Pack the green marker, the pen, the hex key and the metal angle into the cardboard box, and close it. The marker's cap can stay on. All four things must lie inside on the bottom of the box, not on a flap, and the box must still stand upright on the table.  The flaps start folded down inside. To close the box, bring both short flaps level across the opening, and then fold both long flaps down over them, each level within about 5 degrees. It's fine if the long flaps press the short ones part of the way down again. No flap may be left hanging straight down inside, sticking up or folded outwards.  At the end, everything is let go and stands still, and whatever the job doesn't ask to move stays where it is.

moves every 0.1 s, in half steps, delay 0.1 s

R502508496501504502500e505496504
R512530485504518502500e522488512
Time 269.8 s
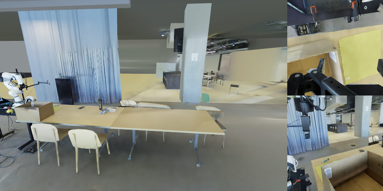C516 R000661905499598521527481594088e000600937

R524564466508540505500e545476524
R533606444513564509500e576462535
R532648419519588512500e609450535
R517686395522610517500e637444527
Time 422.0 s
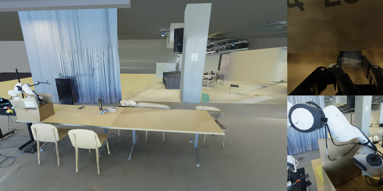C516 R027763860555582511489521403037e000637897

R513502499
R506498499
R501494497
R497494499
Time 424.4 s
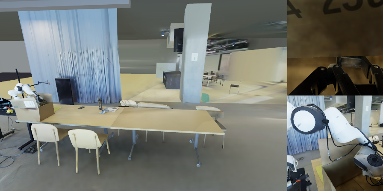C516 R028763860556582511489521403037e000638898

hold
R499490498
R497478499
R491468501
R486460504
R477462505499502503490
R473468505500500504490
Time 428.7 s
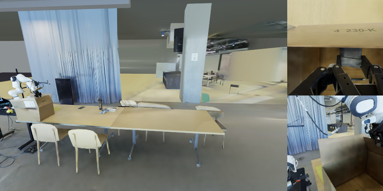C516 R020682864539592506489511401037e000600915

R626500475492502498490
R592502480493502497490
R564500486
R547496492
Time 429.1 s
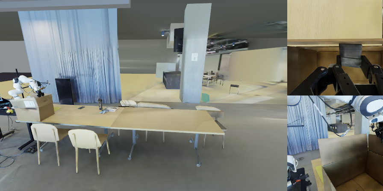C516 R031683861540592504488509401037e000606913

R539492494
R536492497
R534492498
R529490498
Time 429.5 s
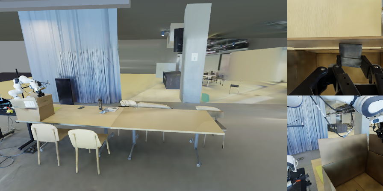C516 R033684861539592503488509401037e000608912

R522488498
R512488497
R503490498
R496492498
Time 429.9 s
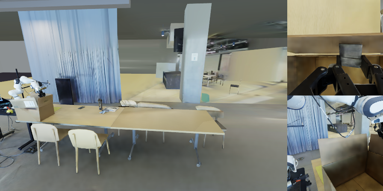C516 R037683861541591502488507401037e000610912

R494496499
R494500501
R492500503
R492500503
R494500501
R494500501
R494500501
R494500501
R494500501
R494500501
R494500501
R495500503
R495500503
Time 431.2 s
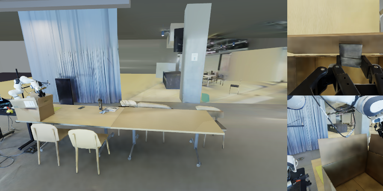C516 R036682860540591502488507401037e000610912

R498498504
hold
hold
hold
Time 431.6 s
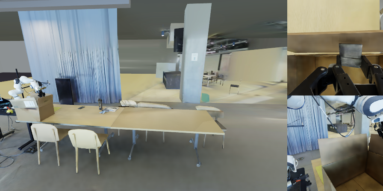C516 R036682861540591502488508401037e000610912

hold
hold
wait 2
R462516500499470498490
R422532504499440498490
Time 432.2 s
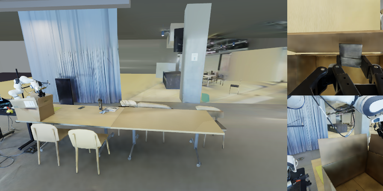C516 R035683861540592503490507401037e000609912

R387544507501416497490
R364546512502406496490
R355542517504402495490
R357542524504400495490
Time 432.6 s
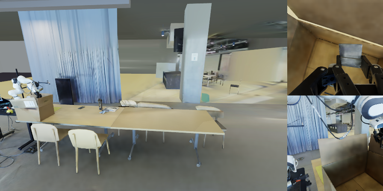C516 R018691860535592518533506406037e000605908

R360542529504400495490
R364542528503400493490
R368544526505400492490
R367544522505400492490
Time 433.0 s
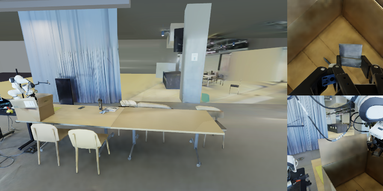C516 R000698863522592534575506435037e000602906

R364544517503400493490
R363544510501400494490
R382542503501400494490
R402540498502400496490
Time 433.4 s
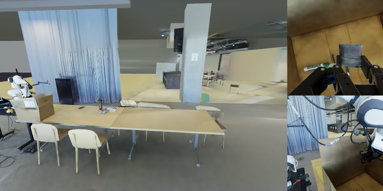C516 R000706865504591542598505480037e000601904

R425536490502400496490
R441538485503400498490
R453542478506400499490
R459546472506400499490
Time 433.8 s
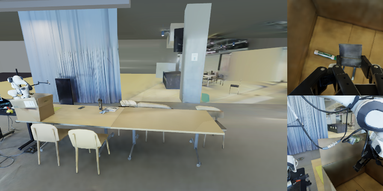C516 R000711865484591539595504531037e000601903

R462550465507400500490
R462552462507400500490
R461558463508400502490
R460564466508400502490
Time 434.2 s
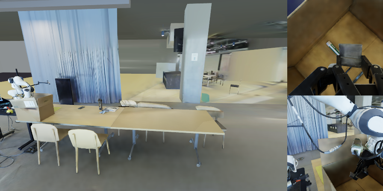C516 R000718862466590527568503574037e000603902

R455584469509402504490
R453604470508402505490
R456626475506418506490
R461642479507434507490
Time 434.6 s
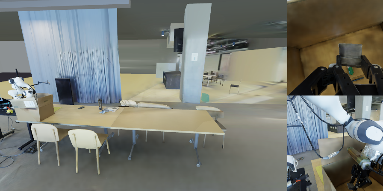C516 R000730858453588511525502597037e000606900

R473650486506458510490
R481654488506476513490
R486648490503488512490
R489642486501494513490
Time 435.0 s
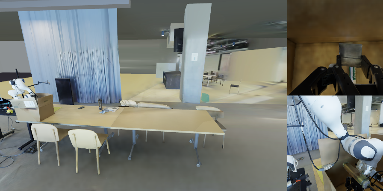C516 R000750859446584506509499600037e000613896

R484614482498498508490
R479588478494500506490
R476552477493500504490
R475526478494500501490
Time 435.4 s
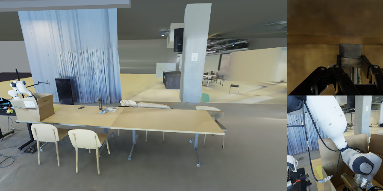C516 R000765860443582507507497600037e000620892

R475510483493502500490
R473502486493502497490
R480498487493502497490
R487496487493500497490
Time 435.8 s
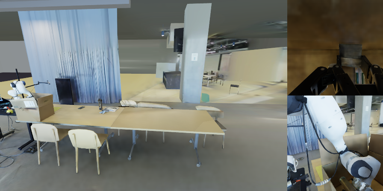C516 R000766859442581506507497600037e000620891

R494496487494500499490
R498498485494500499490
R498498485494502499490
R498500485494502499490
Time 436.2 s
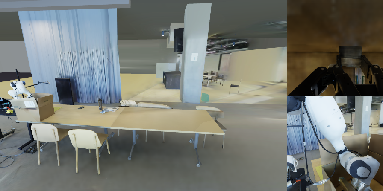C516 R000766859442581506507498600037e000620892

R499500487
R499500491
R500500496
hold
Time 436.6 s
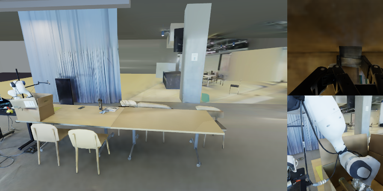C516 R000766858443582505508499600037e000619892

hold
hold
hold
hold
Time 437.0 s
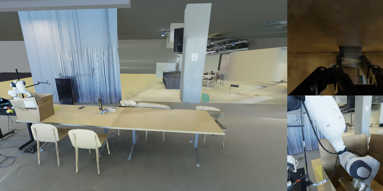C516 R000766858443582504507500600037e000619892

hold
R498494501
R498488501
R497484502
R497480502
R495478503
R495476503
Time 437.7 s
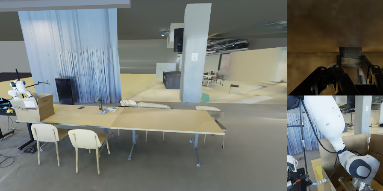C516 R000764857443582504507500600037e000618893

R495476503
R495478503
R495480503
R497480502
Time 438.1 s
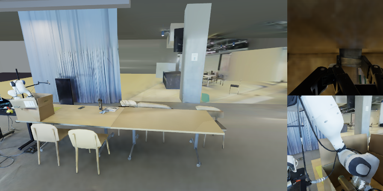C516 R000762857444583503507501600037e000616894

R499482503
R504484502
R509486504
R514488503
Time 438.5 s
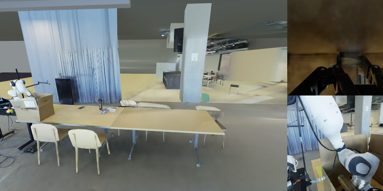C516 R000761857444583503507501600037e000616894

R520488502
R525488503
R532490501
R536490501
R539492502
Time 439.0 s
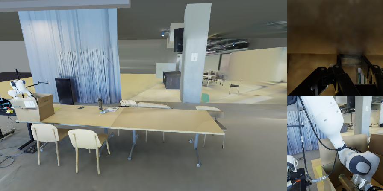C516 R000760857444583502507502600037e000616894

R539496502
R533500503505502504490
R525500503505502504490
R521502503505502504490
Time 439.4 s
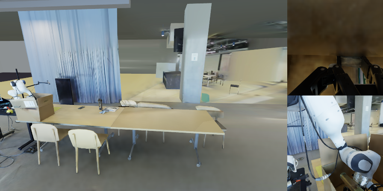C516 R000759857444583501506502600037e000616895

R517502504505502504490
R517504504507502503490
R517504504507504503490
R517504504507502503490
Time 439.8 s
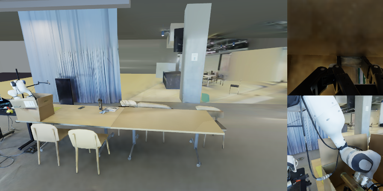C516 R000759857443582501506502600037e000617895

R514504503
R511504503
R504504500
hold
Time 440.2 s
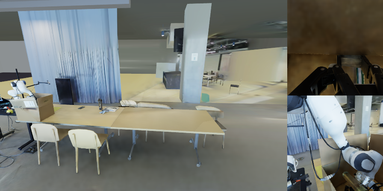C516 R000760857442581503507501600037e000619894

R496500498
R494500499
hold
hold
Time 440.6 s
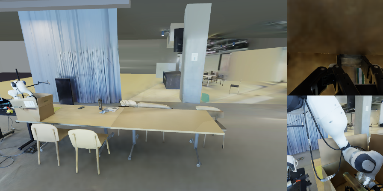C516 R000760857442582504507499600037e000619893

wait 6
R501494502
R506488499498500497490
R518486498
R527482497497502495490
R537480496497502492490
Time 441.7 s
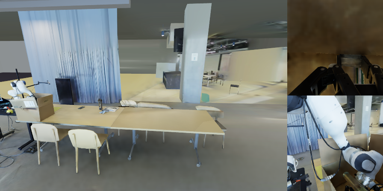C516 R000759857443582504506499600037e000619893

R548476494497502492490
R557472493496502490490
R563468491496500490490
R566462492499500491490
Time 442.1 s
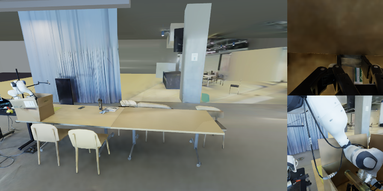C516 R000757857446584504507500600037e000619894

R566458492499500491490
R564452493499502491490
R561450492497500492490
R558446494499500494490
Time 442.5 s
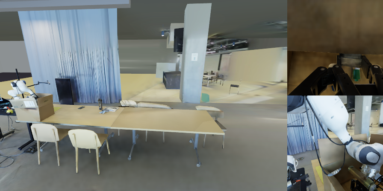C516 R000752856451587504507500600037e000618894

R555444494499500494490
R552440496500500493490
R549438495500500493490
R545434496
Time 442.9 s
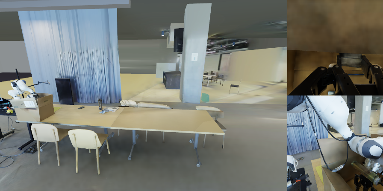C516 R000746855455589503507500600037e000617895

R542432495500500496490
R538430497
R536430497499498498490
R531428497499498498490
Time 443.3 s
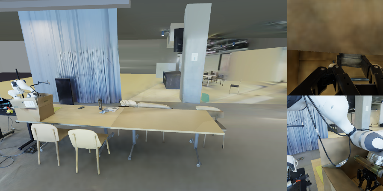C516 R000738855458591503507500600037e000616896

R529428498499498498490
R523426500501500497490
R521424499
R516422499501500497490
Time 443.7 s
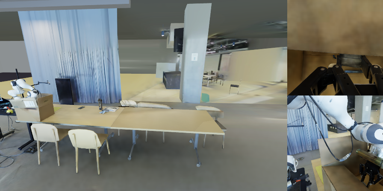C516 R000729854460591503507500600037e000613898

R512422500
R508442502
R506460501
R504478502
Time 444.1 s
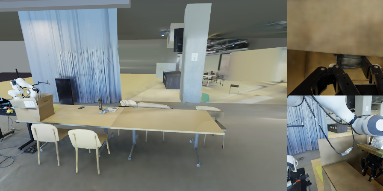C516 R000720854461592503507500600037e000611899

R501488502
R501492502
R501492502
R503492501
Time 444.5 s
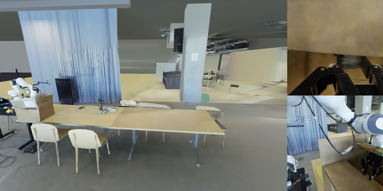C516 R000720854461592503507500600037e000611899

R504492500
R504496500
R504498500
hold
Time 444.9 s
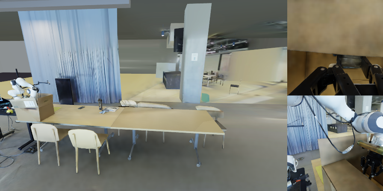C516 R000718854460592503507499600037e000611899

hold
R501504497
R501504497
R499504498
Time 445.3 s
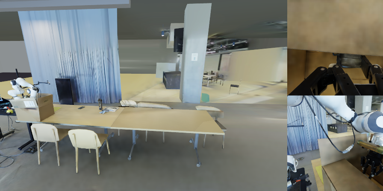C516 R000718855460592503507500600037e000611900

R501504497
R502504499
R502504499
hold
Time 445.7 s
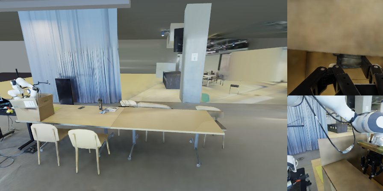C516 R000719854460592503507500600037e000611900

hold
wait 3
R541508498494512490490
R582518496491524482490
R620548496487536475490
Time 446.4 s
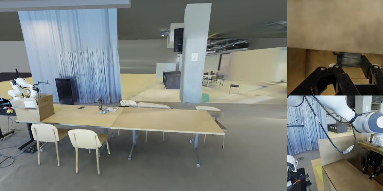C516 R000719854463593504510500599037e000613899

R640578497485542472490
R639620500485544472490
R634648506485544472490
R604672504489536479490
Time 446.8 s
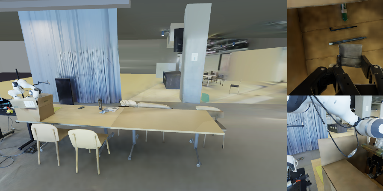C516 R000732855477597503529504596037e000622897

R577684502490528485490
R547684496494518490490
R530680491496512493490
R519638488497508495490
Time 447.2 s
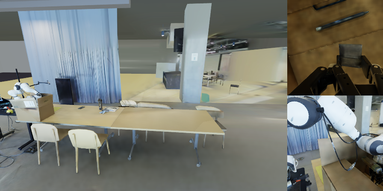C516 R002759857483598502538505592037e000635895

R516596488495506496490
R516560488495504496490
R517540489495504496490
R516522492495504496490
